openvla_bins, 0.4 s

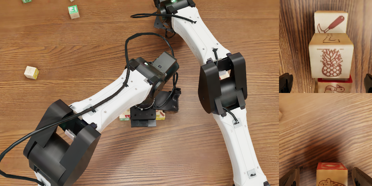R 114 -233 1004, 16 -10 98, 94 32 -12, 62. L 9 52 870, -1 34 94, 4 94 -34, 78. Camera 890, 0 -33 -94

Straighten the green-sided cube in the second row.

128 128 128 128 128 128 161 128 128 128 128 129 128 193
